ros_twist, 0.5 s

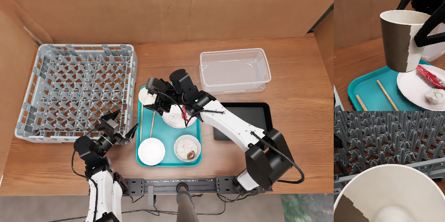R 336 110 214, 23 83 -51, 96 -27 -1, 75. L 258 203 188, 78 -62 -11, -62 -79 2, 94. Camera 38 30 914, 32 2 -95, -3 -100 -3

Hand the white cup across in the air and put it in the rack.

right_twist: {linear: {x: 0.001, y: 0.000, z: 0.000}, angular: {x: 0.00, y: 0.00, z: 0.00}}
right_gripper: {position: 0.033}
left_twist: {linear: {x: 0.052, y: -0.050, z: -0.015}, angular: {x: 0.00, y: 0.00, z: -0.25}}
left_gripper: {position: 0.094}
